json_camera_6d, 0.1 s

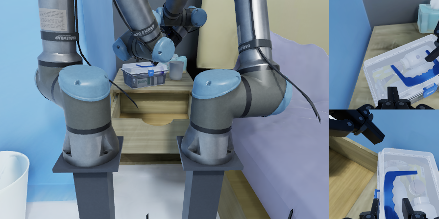R -54 -242 1165, -66 75 8, -52 -52 68, 34. L -126 -236 1082, -24 22 95, 97 10 22, 0. Camera 376, 4 -92 -40
{"right": {"position": [-0.054, -0.242, 1.165], "rotation": [-0.549, -0.407, -0.730, -0.515, -0.522, 0.679], "gripper": 0.034}, "left": {"position": [-0.126, -0.236, 1.082], "rotation": [0.046, -0.971, 0.236, 0.970, 0.100, 0.223], "gripper": 0.000}}

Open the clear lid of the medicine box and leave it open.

{"right": {"position": [-0.054, -0.235, 1.167], "rotation": [-0.549, -0.412, -0.727, -0.516, -0.517, 0.683], "gripper": 0.034}, "left": {"position": [-0.126, -0.234, 1.082], "rotation": [0.048, -0.970, 0.237, 0.969, 0.103, 0.225], "gripper": 0.000}}
